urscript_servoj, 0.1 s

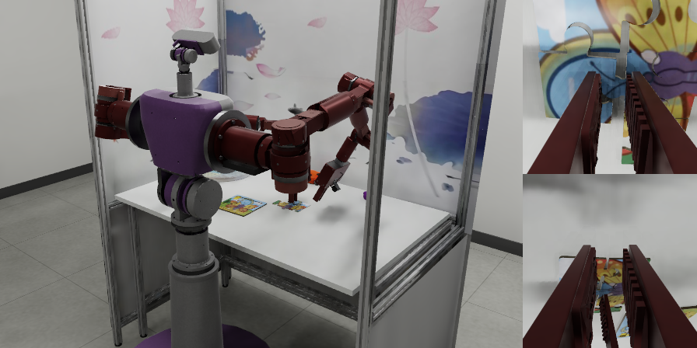R joints 5 90 106 49 9 59 78, 566 -81 56, -21 40 -89, -97 -19 14, 12. L joints 13 98 -4 -55 -76 88 27, 556 27 25, 0 0 -100, -100 0 0, 12. Camera -1027 -1152 845, 72 61 -34, 65 -76 0
servoj([0.0957, 1.5764, 1.8582, 0.8514, 0.1637, 1.0234, 1.3698]) # right
rq_move(221) # right
servoj([0.2241, 1.7058, -0.0728, -0.9676, -1.3314, 1.5318, 0.4714]) # left
rq_move(223) # left

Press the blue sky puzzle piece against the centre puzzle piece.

servoj([0.0934, 1.5721, 1.8583, 0.8446, 0.1640, 1.0262, 1.3666]) # right
rq_move(224) # right
servoj([0.2270, 1.7030, -0.0712, -0.9689, -1.3279, 1.5267, 0.4718]) # left
rq_move(226) # left
